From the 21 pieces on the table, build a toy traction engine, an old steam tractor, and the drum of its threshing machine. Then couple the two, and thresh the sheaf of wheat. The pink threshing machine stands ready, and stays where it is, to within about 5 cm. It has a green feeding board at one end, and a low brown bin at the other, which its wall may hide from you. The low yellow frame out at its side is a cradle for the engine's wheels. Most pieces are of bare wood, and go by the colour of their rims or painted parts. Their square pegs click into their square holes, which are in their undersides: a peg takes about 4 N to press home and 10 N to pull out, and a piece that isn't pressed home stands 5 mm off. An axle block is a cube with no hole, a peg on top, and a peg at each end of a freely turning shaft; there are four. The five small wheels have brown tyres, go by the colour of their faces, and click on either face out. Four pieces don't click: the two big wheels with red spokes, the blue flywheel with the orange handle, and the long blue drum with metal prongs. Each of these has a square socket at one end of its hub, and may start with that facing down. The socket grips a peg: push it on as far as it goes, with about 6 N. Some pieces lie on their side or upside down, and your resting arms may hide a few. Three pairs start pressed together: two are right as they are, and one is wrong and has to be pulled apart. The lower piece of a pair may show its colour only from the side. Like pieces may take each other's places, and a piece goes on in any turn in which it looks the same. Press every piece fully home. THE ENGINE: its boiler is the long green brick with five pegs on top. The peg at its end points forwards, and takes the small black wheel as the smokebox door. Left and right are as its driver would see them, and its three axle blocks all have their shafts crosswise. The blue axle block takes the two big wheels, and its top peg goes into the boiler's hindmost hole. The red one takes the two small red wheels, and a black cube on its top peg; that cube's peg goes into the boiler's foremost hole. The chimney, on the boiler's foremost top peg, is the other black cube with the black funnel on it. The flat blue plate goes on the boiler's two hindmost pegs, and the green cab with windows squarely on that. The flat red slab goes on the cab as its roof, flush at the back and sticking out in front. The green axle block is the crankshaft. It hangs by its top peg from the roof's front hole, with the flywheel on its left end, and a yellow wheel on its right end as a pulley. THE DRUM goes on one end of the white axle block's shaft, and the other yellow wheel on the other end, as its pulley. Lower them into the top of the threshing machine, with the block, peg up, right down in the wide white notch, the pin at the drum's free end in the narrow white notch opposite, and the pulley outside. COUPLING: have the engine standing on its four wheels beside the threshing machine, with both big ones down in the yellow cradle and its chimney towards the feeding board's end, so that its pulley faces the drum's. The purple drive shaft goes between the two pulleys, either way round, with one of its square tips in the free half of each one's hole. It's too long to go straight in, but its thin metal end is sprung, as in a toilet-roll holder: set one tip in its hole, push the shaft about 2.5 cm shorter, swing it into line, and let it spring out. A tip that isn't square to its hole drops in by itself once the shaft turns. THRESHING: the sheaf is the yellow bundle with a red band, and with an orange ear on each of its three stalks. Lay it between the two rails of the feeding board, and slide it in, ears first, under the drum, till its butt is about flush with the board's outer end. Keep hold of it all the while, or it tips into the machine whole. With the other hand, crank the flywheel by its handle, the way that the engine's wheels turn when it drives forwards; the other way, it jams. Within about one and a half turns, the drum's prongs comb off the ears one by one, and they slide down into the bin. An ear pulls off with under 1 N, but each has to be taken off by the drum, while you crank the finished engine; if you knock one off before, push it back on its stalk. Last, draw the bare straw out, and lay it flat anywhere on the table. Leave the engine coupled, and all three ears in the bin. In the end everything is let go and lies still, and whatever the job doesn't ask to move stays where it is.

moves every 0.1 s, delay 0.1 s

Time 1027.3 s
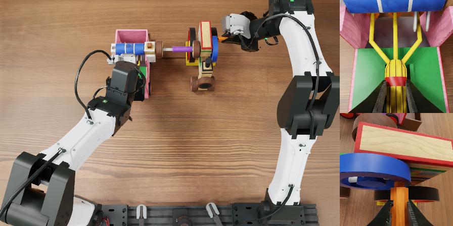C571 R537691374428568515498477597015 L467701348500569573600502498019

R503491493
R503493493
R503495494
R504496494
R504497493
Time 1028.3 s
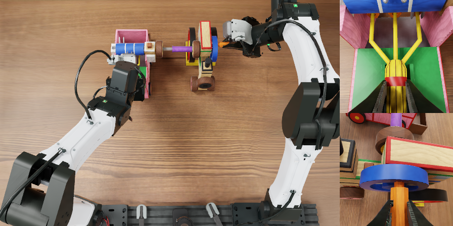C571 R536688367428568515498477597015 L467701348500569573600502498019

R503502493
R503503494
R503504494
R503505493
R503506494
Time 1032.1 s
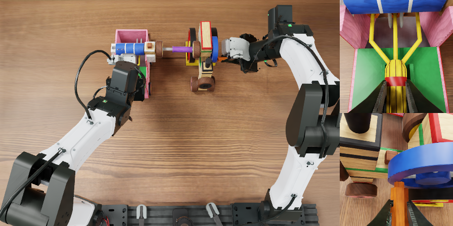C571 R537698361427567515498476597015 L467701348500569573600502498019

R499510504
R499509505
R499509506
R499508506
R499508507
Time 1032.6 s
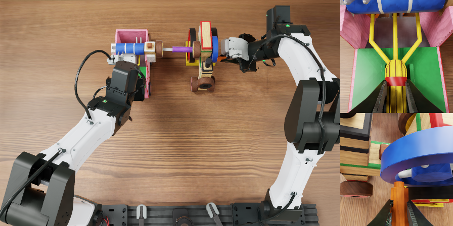C571 R537701363427567515498476597015 L467701348500569573600502498019

R499508508
R499508508
R500506509
R500506509
R499505506
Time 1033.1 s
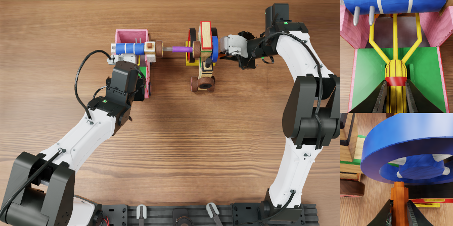C571 R537703367427566516498475597015 L467701348500569573600502498019

R499504505
R500503506
R500503506
R500502504
R499500503
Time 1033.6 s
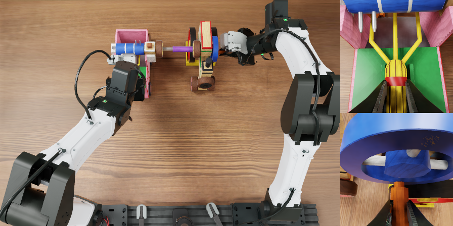C571 R537703369427566516498475597015 L467701348500569573600502498019

R499501503
R500501503
hold
hold
hold
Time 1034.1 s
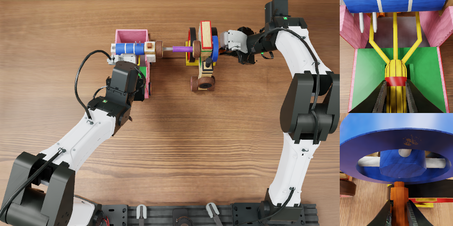C571 R537702370427566515498475597015 L467701348500569573600502498019

R498501502
R497501504499500499490
R498501506
R498501508
R498500508
R498499508
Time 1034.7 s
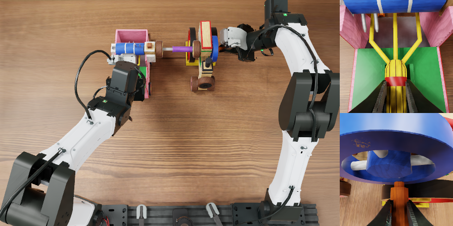C571 R536702372427566515498475597015 L467701348500569573600502498019

R498498507
R498497507
R498496507
R498495507
R498494506
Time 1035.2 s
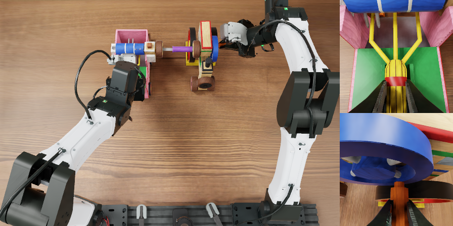C571 R536700374427567514498477597015 L467701348500569573600502498019

R498493506
R499492505
R499491505
R499490504
R499489503
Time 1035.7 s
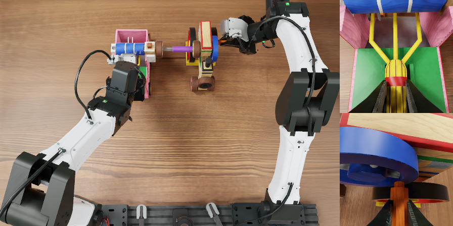C571 R536697375427567513498478598015 L467701348500569573600502498019

R499488502
R499486502
R499486501
R499486500
R500487498
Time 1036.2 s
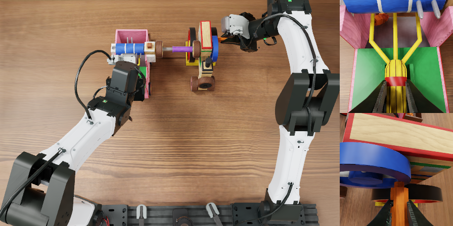C571 R537694375427567513498478598015 L467702348500569573600502498019

R500485497
R500484497
R500484496503500499490
R500484496503500499490
R500484496503500499490
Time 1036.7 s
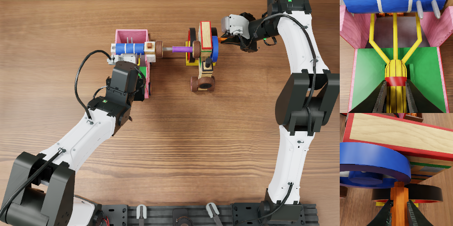C571 R537694375427567513498479598015 L467702348500569573600502498019

R500484496503500499490
R500484496503500499490
R500484496503500499490
R500484496503500499490
R500487497
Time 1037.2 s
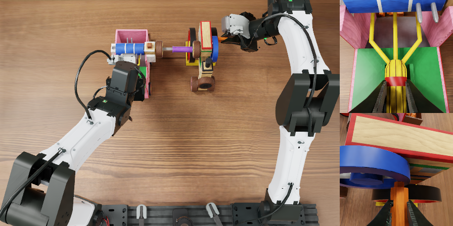C571 R537693375427567514498478597015 L467702348500569573600502498019

R500494499
hold
hold
hold
R500499501501500501520
R500499501501500501520
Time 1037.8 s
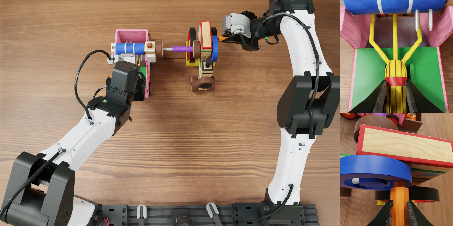C571 R537690374428568514497477597016 L467702348500569573600502498019

R500499500500500501515
hold
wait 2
R504497498 L501499497502500500490
R509494497499500500500 L502499494503500500490
R512489497 L502500486
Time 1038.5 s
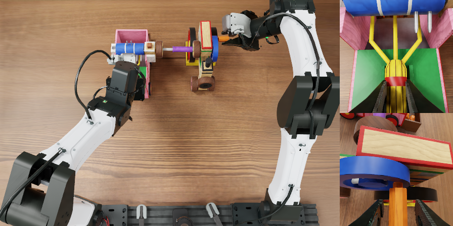C571 R537690373428568514497477597033 L468701349501568573600501498019

R516484501 L501499479
R518482503503500500500 L501499473
R516483503503500500500 L500499471
R511490505503500500500 L499499477
R509495504 L498499480
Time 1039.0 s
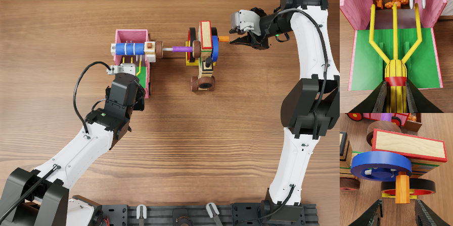C571 R542684371428568513497478597033 L468702341502567574600501496019

R509497503 L498497483
R510496503 L498497482
R510498504 L498496486
R507503504 L498496488
R505505505 L498496489
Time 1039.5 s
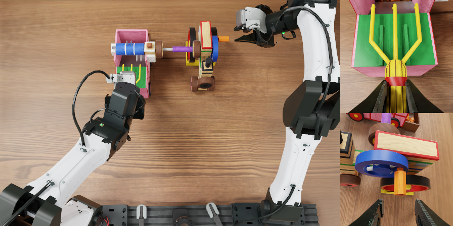C571 R544680371428568514497476597033 L468701335502567574600500497019

R503506505 L498495488
R503506505 L498495488
R503508505 L497495490
R503508504 L497497493
R503509504 L498498495
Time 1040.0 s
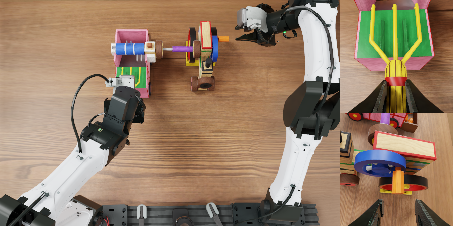C571 R544680371429568515496475597033 L468699332502567574600500497019

R502509503 L498500495
R500506501 L498500495
L498500496
L498499496
L498499497
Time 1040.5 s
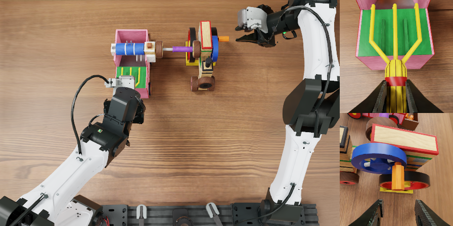C571 R545682372428568514497477597033 L468699332502567574600501497019

L498499498
hold
hold
hold
hold
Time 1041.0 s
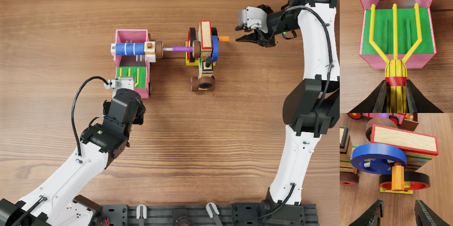C571 R545682372428568514497477597033 L467699331500567575600502498019

hold
L501490500
L501481499
L504470488499497497490
L509459480499493494490
R500498500 L509464474500488493490
R500498500 L505474474501484493490
